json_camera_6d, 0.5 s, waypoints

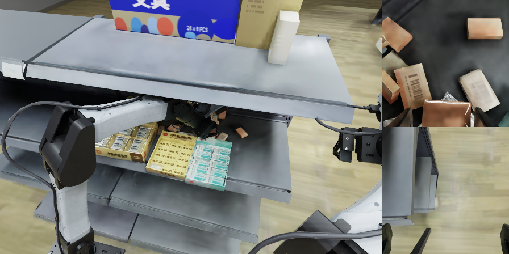R 374 60 457, 14 24 96, 97 17 -18, 98. L 69 2 727, 56 29 77, 49 64 -60, 52. Camera 557, 0 -69 -72
{"right": {"position": [0.374, 0.060, 0.457], "rotation": [0.207, -0.956, 0.209, 0.969, 0.171, -0.179], "gripper": 0.098}, "left": {"position": [0.069, 0.002, 0.727], "rotation": [0.664, -0.715, -0.216, 0.490, 0.635, -0.597], "gripper": 0.052}}

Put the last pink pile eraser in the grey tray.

{"right": {"position": [0.374, 0.060, 0.457], "rotation": [0.207, -0.956, 0.209, 0.969, 0.171, -0.179], "gripper": 0.098}, "left": {"position": [0.072, 0.009, 0.736], "rotation": [0.716, -0.684, -0.139, 0.492, 0.635, -0.596], "gripper": 0.052}}
